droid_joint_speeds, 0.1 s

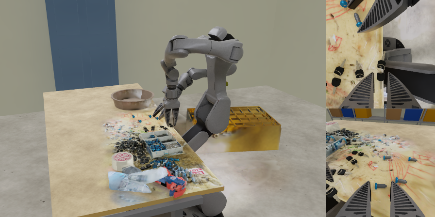R joints -148 -5 12 -155 -1 -40 23, 309 -212 21, 73 23 -65, 29 -96 -1, 54. L joints -19 0 118 -110 -117 57 20, 267 -59 18, 0 0 -100, -100 7 0, 35. Camera 960 1686 808, -32 -88 -34, -94 34 0

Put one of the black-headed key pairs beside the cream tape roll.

[-0.02, 0.00, 0.00, -0.02, 0.00, 0.00, 0.00, 0.56, 0.00, 0.00, 0.00, 0.01, 0.00, 0.00, 0.00, 0.70]
